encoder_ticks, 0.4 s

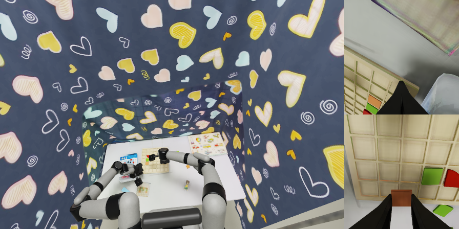R joints -56 7 -76 -75 -4 56 -58, 460 25 37, 0 -1 -100, 100 5 0, 23. L joints -28 62 -46 -100 -58 -41 -32, 398 198 18, 15 -36 -92, -28 88 -39, 0. Camera -87 -1 1164, 67 -4 -74, -8 -100 -1
1416,2128,1188,1197,2003,2681,1393,23,1726,2753,1521,910,1388,1578,1682,0

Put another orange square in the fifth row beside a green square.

1436,2057,1212,1282,1983,2696,1386,19,1728,2754,1518,910,1388,1579,1678,0
